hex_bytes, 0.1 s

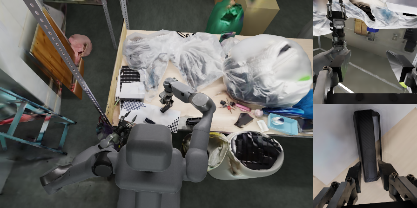R 134 1315 668, 4 100 -6, -65 8 76, 31. L -149 1175 521, 57 0 82, -82 12 57, 62. Camera 1342, 2 89 46, 100 -2 0

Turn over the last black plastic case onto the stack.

7FC8007F9800800800D088008008008008008004A6
